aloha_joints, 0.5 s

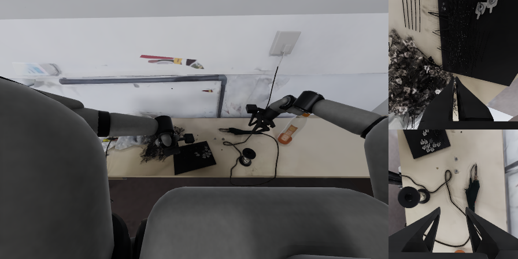R joints -29 68 -30 -112 8 22 -69, 499 -230 116, 4 42 -90, 100 -8 1, 52. L joints -62 51 -88 -112 37 55 -5, 415 170 37, 24 1 -97, -93 -30 -23, 4. Torso joints 560. Base. Camera 63 61 559, 69 0 -72, 0 -100 0
[-1.089, 0.883, -1.538, -1.947, 0.638, 0.960, -0.094, 0.04, -0.511, 1.179, -0.526, -1.956, 0.132, 0.385, -1.212, 0.58, 0.560, 0.000, 0.000, 0.000]

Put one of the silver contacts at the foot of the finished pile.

[-1.072, 0.942, -1.568, -1.946, 0.579, 0.878, -0.068, 0.00, -0.511, 1.179, -0.526, -1.956, 0.132, 0.385, -1.212, 0.58, 0.560, 0.000, 0.000, 0.000]
